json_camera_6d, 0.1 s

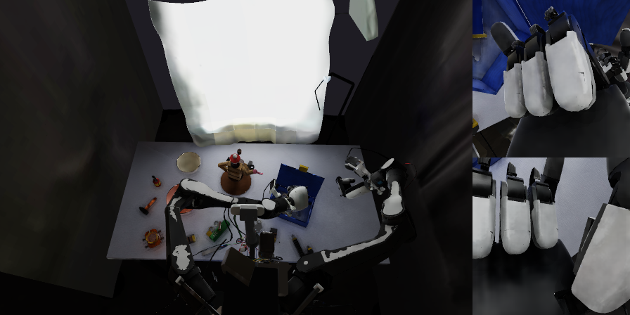R 463 66 1175, 1 -40 92, 41 -83 -37, 46, tips 33 109 76, 35 38 82, 22 77 10, 38 76 -3, 52 74 -17. L 229 186 1200, 2 46 89, 96 -27 12, 39, tips 32 -100 75, 33 -35 78, 21 -71 12, 36 -70 -1, 51 -70 -13. Camera 1200, -2 -53 -85
{"right": {"position": [0.463, 0.066, 1.175], "rotation": [-0.911, -0.380, -0.158, 0.412, -0.832, -0.371], "gripper": 0.046, "thumb": [0.033, 0.109, 0.076], "index": [0.035, 0.038, 0.082], "middle": [0.022, 0.077, 0.010], "ring": [0.038, 0.076, -0.003], "little": [0.052, 0.074, -0.017]}, "left": {"position": [0.229, 0.186, 1.200], "rotation": [-0.294, -0.844, 0.449, 0.955, -0.269, 0.121], "gripper": 0.039, "thumb": [0.032, -0.100, 0.075], "index": [0.033, -0.035, 0.078], "middle": [0.021, -0.071, 0.012], "ring": [0.036, -0.070, -0.001], "little": [0.051, -0.070, -0.013]}}

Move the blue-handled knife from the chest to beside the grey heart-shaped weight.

{"right": {"position": [0.463, 0.066, 1.175], "rotation": [-0.911, -0.380, -0.158, 0.412, -0.832, -0.371], "gripper": 0.042, "thumb": [0.033, 0.109, 0.076], "index": [0.035, 0.038, 0.082], "middle": [0.022, 0.077, 0.010], "ring": [0.038, 0.076, -0.003], "little": [0.052, 0.074, -0.017]}, "left": {"position": [0.248, 0.194, 1.206], "rotation": [-0.297, -0.859, 0.418, 0.955, -0.267, 0.130], "gripper": 0.035, "thumb": [0.032, -0.100, 0.075], "index": [0.033, -0.035, 0.078], "middle": [0.021, -0.071, 0.012], "ring": [0.036, -0.070, -0.001], "little": [0.051, -0.070, -0.013]}}
